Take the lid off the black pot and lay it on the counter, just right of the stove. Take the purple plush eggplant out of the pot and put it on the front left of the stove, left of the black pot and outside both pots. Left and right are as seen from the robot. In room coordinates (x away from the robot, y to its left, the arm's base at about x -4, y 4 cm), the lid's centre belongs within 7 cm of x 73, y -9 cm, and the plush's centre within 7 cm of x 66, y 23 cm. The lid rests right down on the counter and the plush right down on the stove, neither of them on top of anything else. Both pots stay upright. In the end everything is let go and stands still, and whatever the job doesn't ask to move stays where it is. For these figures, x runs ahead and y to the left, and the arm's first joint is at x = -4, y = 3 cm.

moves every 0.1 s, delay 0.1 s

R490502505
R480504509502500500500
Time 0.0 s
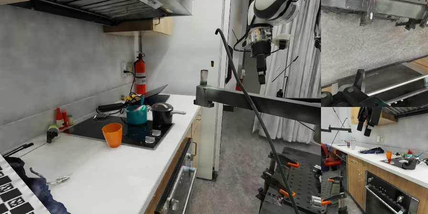C517 R606536444503595469449475418088e664441367

R459508518504501500500
R442511525505502500500
R430512531505503500500
R425514534505503499500
R424515537505503499500
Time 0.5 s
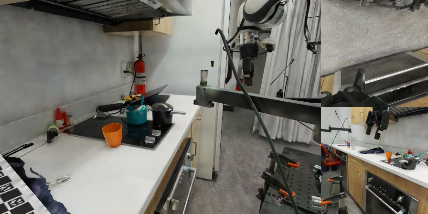C517 R589540450501597476449480417088e656439374

R424515538505503499500
R424515538505503499500
R424514538505503499500
R424514538506503500460
R423514538506503500460
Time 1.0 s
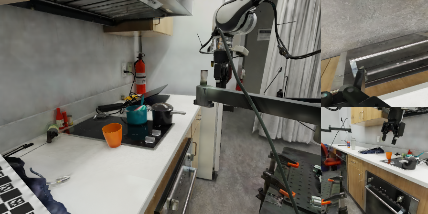C517 R563546461501599484447487416086e637441386

R423514538506503500460
R422514538505503500468
R421514538505503500477
R421515539505503501487
R420515539506503501500
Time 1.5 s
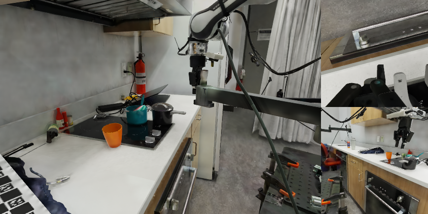C517 R538551472501600492445494416044e618448397

R420515539506504501500
R420515538506504501500
R420515538506503501500
R431513533504502500500
R442511528
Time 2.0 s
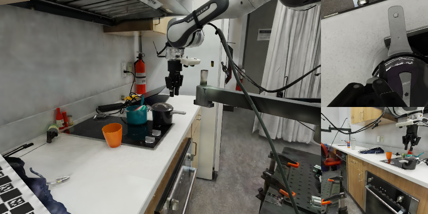C517 R512557483499600500443500418045e601461405

R462506520
R477501513
R487497508
R494495505
R497494503
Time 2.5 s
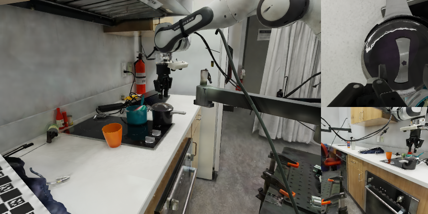C517 R503560488500600501444501417045e593471410

R498495502
R498497501
R497500500
R498501499
R498502499
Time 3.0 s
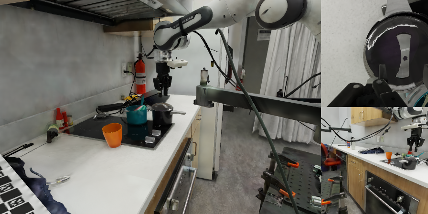C517 R503558488501600500442501418045e593472411

hold
hold
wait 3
R501507497504500501500
R501514494508500502500
R502519493511500502500
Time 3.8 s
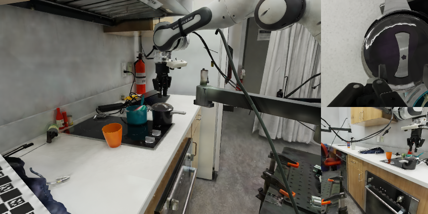C517 R501560489499600501442501419045e592472410

R506516491509499501500
R510512492508499500500
R512507495507499500500
R513505499507499499500
R513506500507499499500
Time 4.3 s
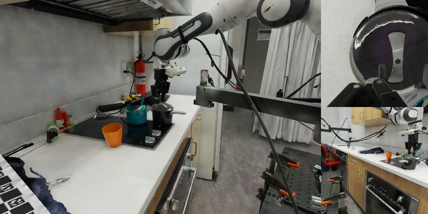C517 R500566487496600507442504419045e592471408

R512506500507499499500
R511507500507499499500
R511506499507499499500
R510503499506499499500
R510499499505499499500
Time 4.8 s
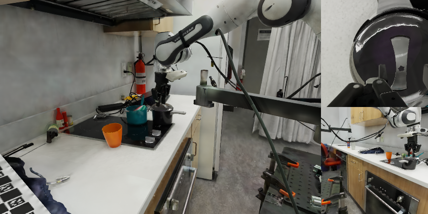C517 R500570487496599510442506419045e592470408

R510497499505499499500
R511496500505499499500
R511496500505499499500
R511496500504499499500
R510497497503499498500
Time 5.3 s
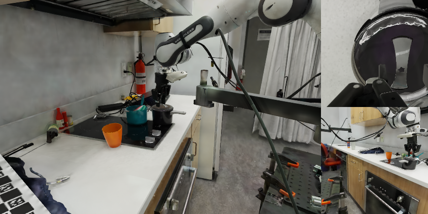C517 R500569488496599513442508419045e592469407

R509500496
R507504497
R504505498
R502505500
R500503502
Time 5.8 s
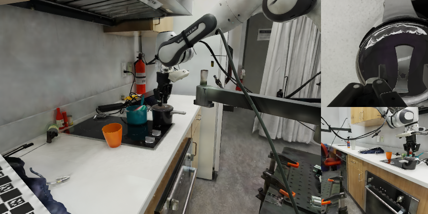C517 R503569486497599515443510419045e593467405

R498501502
R497500502
R497500502
R497500502
R497500502
R497500502
R497500502
R498500502
R498501501
R499502501
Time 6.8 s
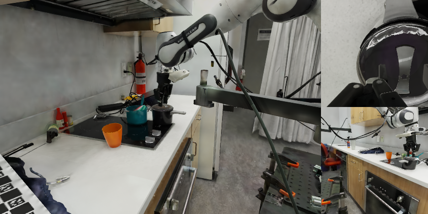C517 R503569486497599515443510419045e593467405

R499502501
R499502501
hold
hold
hold
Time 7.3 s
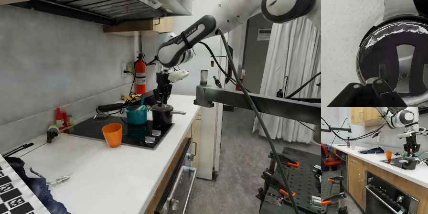C517 R502569487497599515443511419045e593467405

hold
R501499498
R501499498
R501499498
R501499498
hold
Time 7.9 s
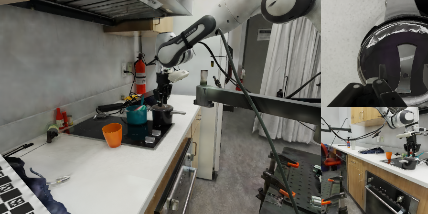C517 R503569487497599515443511419045e593468405

R500500498500500501460
R500499498500500501460
R500499498500500501460
R500499499500500501468
R501499499500500501478
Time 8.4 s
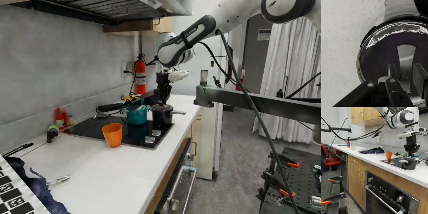C517 R503569487497599515443511419014e593468405

R501499499500500501487
R501500499500500500489
R501500499500500500489
R501500499500500500489
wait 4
R500491499
R500482499
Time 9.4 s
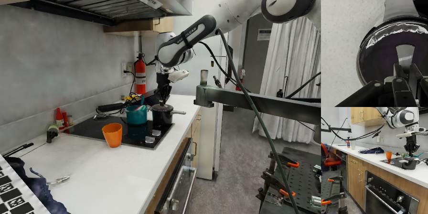C517 R503569487497599515443510419012e593467405

R500474500
R501469499
R502476499
R502485499
R501494500
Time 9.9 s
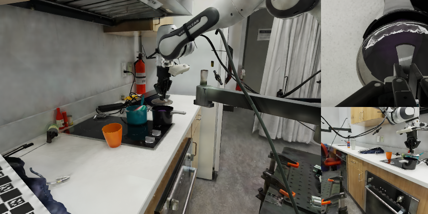C517 R502560487495599515442509419012e595464404

hold
R501502501
R501502501
R500502502
R498501503
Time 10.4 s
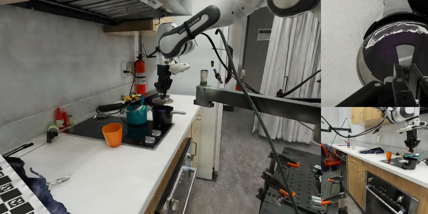C517 R503560486496599514442509419012e596464404

R497500503
R497500503
R497501503
R498502502
R499501501
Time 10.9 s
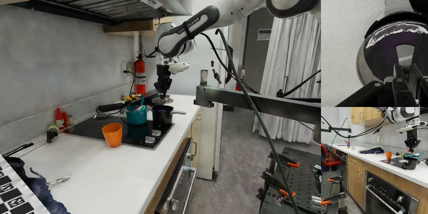C517 R503560486497599514443510419012e595465404

hold
hold
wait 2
R505499512
R508500523
R511500536499500500490
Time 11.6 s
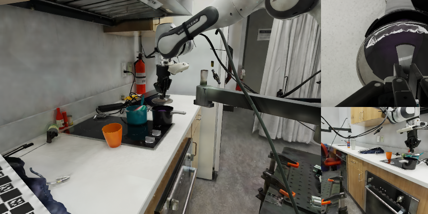C517 R503560488498599515443511419012e595466406

R512501545
R512502550
R507503539497500502490
R504504537497500502490
R502505538496499502490
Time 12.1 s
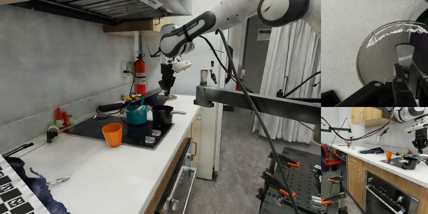C517 R510560504500599515442512419012e594471412

R503504542496499503490
R500504535497499503490
R500516532497499503490
R498528527497499503490
R497537525497499504490
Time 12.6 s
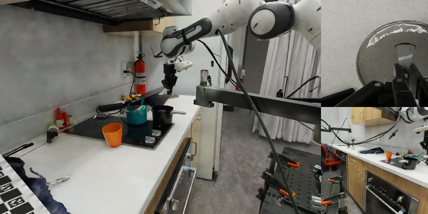C517 R513562517501599514442512419012e593479419

R495545518497499504490
R493548512497499504490
R491545507498499505490
R489538505499499505490
R489531504499499506490
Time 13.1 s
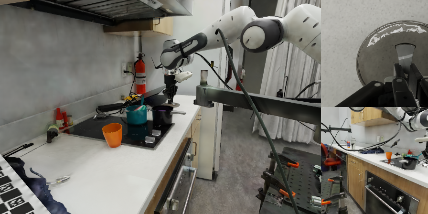C517 R515579520503599512443512419012e591488423

R490524503499500506490
R491519503499500506490
R492515503499500506490
R493513503499500506490
R493512503499500506490
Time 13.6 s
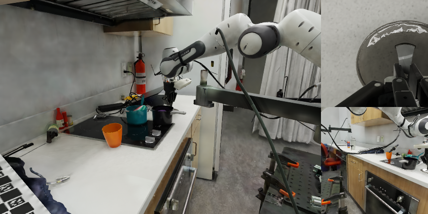C517 R514586520502599513443512418012e590492424

R494510502498500506490
R494510502498500505490
R494510502498500505490
R493509502499500506490
R493507503499500506525
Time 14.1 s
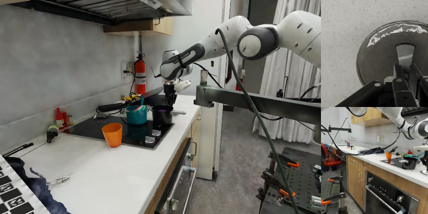C517 R514589520502599513443512418012e589493425

R493505503499500506525
R494503502498500505524
R494502502498500505515
R494502502498500505507
R495502502499500505500
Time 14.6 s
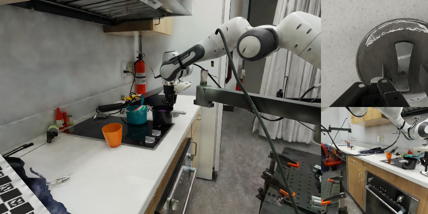C517 R513590521500599512443510418036e589494425

R496502502499500503500
R498502500
R499501499
hold
hold
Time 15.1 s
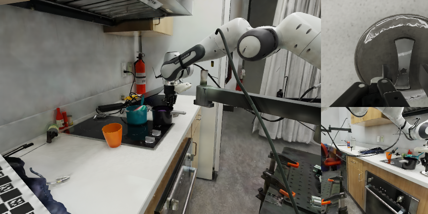C517 R512591521497599511443508418036e590494426

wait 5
R500490498
R499481496
R498461491
R499444485497500499500
R499434473495501497532
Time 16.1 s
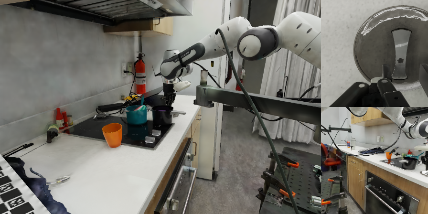C517 R510585521496599512443507418036e590492425

R498430463494501497532
R494444448494501497529
R491460437493502497520
R491478427493502497511
R493490422493502496500
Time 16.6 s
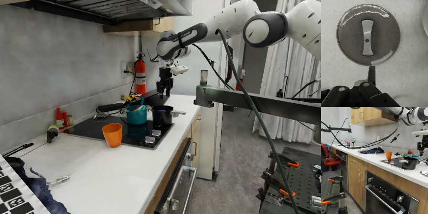C517 R504565507497600506445504417068e591482419

R498495431493503496500
R503496441494503497500
R510495461496503497500
R514495476497503498500
R516495486498503498500
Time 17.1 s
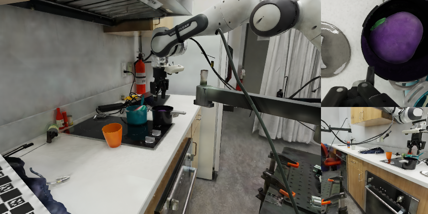C517 R499564489499600502445501416068e590476412

R515496490498503498500
R513497491498503499500
R513497492498503499500
R512497492499502499500
R509499493
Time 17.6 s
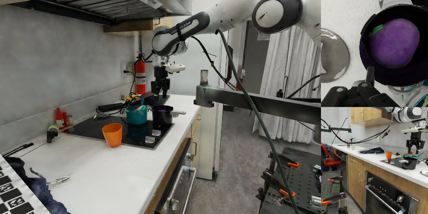C517 R501563488499600501444500417068e591474411

R506501495
R502503498
R499504500
R498503502
R497502503
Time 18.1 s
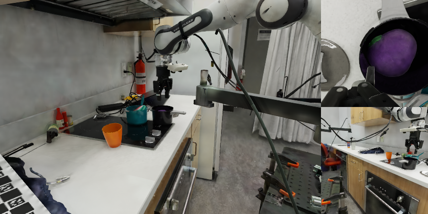C517 R503563486500600499443499418068e593471410

R497501504
R498500504
R499500503
R499501503
R499501502
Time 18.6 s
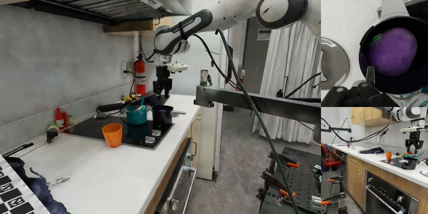C517 R503563486500600500443500418068e593471410

R499501502
R498501502
R498501501
R498501501
R498501501
R498500501
R498500502
R498500501
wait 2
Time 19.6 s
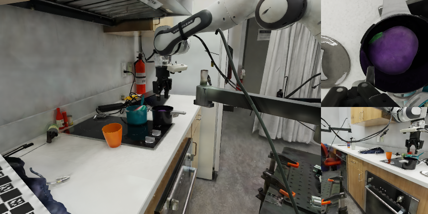C517 R502563487500600500443500418068e592472410

hold
hold
hold
R502507498499507499500
R502514497499514499500
R502522496499520500500
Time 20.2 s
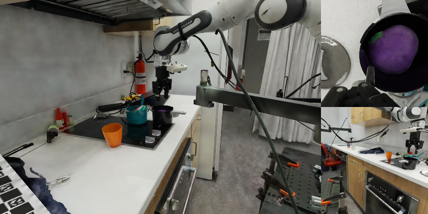C517 R502564487500600500439500421068e592473411

R501527496500524500500
R501530497500526501500
R502531496500527501500
R502529496499520501500
R503525497499512501500
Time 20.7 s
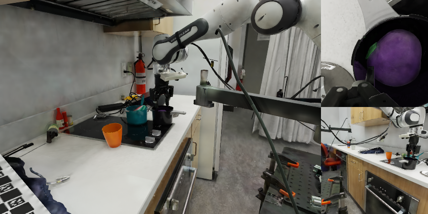C517 R502575486502600501419502442068e589476411

R503521498499507502500
R503517498499504502500
R503511498499503502500
R503509497499502502500
R503508497499502502500
